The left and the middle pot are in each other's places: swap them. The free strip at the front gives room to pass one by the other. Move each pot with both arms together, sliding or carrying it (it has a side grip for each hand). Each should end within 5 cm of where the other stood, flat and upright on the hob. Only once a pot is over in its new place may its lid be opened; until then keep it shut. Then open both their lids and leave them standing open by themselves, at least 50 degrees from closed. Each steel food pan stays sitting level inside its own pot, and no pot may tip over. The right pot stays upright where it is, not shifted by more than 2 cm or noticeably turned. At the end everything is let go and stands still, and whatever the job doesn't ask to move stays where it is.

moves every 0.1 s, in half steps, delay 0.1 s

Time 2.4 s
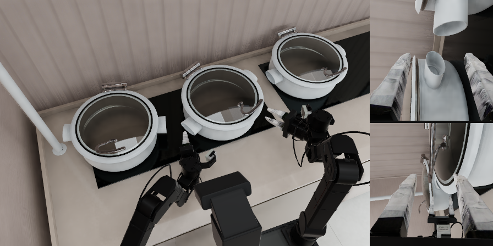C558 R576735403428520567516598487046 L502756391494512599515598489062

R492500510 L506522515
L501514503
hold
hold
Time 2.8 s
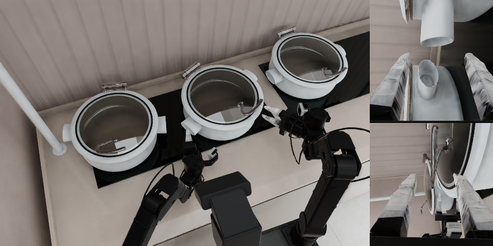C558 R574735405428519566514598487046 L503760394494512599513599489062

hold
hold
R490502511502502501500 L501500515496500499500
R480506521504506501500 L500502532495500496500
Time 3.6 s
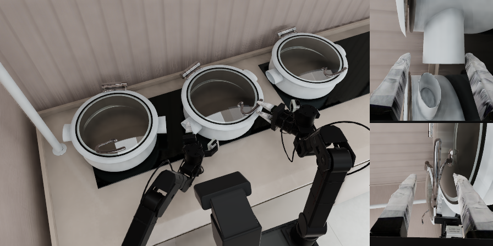C558 R569736412430517570512599488046 L504760403495515599514598486062

R482504515500498500460 L498516525498500499460
R491502508500498500460 L500512513500500500460
R499502504500500500469 L501506504500500500460
R499502502500500500489 L499500504501500498460
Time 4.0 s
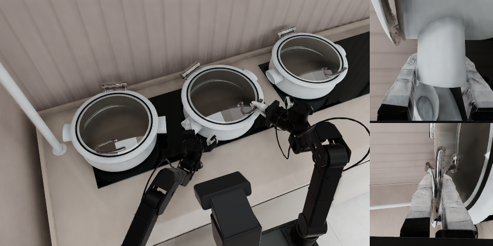C558 R564736416430516569512599489012 L503762409494516599514598485043

R498500499500500500494 L499500502501500498460
R498500499500500500494 L499500502501500498460
R495500490500504500494 L492500504501504498490
R490500478500508500494 L486500504501508498490
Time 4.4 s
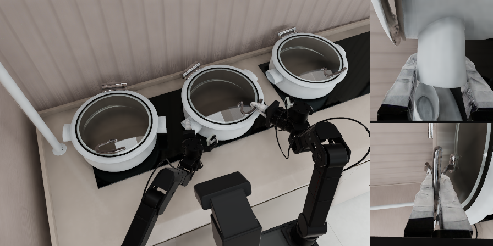C558 R564737416430517570512599489007 L503762409494516599514598485043

R483500461500514500494 L480500504500516500490
R478500446500516500494 L473500504500520500490
R471500436497518501494 L467500504500522500490
R466500432497520501494 L465500505497524501490
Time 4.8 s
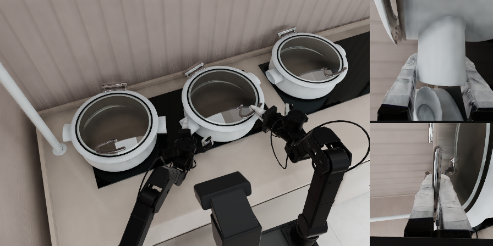C558 R563737411441516579511599488007 L501762410507514599513598485043

R464500436499518502494 L468500506497520501490
R466502443499514502494 L470498507497518501490
R475502456499506502494 L480500504498512499490
R478500465497502501494 L485500501498506499490
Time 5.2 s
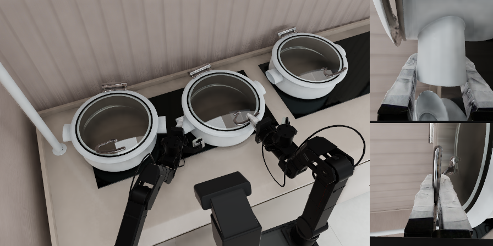C558 R558737402455516588508599486007 L497762411523515596509598483043

R486500479 L492500499
R490500486 L494500500
R491500489 L496500501
R493500489 L496500499
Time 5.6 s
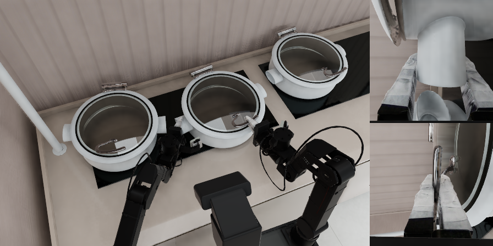C558 R557737399457516589508599486007 L496762412525515596509598482043

R493500489 L496500499
R491500489 L496500501
R493500489 L496500501
R492500491
R494500492
R494500492
R494500492500496500539 L498500499500500500516
R494500494500496500539 L498498499500500500516
